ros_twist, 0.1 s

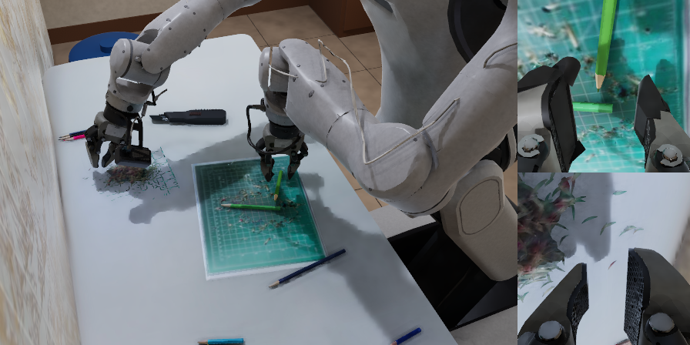R 563 -280 31, 49 3 -87, 87 7 50, 20. L 228 -81 54, 3 -6 -100, -91 40 -5, 29. Camera 585 687 814, -28 -69 -67, -93 37 0

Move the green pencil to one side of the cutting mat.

right_twist: {linear: {x: 0.000, y: -0.011, z: 0.001}, angular: {x: -0.04, y: 0.00, z: 0.01}}
right_gripper: {position: 0.020}
left_twist: {linear: {x: -0.023, y: -0.022, z: -0.010}, angular: {x: 0.02, y: 0.06, z: -0.02}}
left_gripper: {position: 0.028}
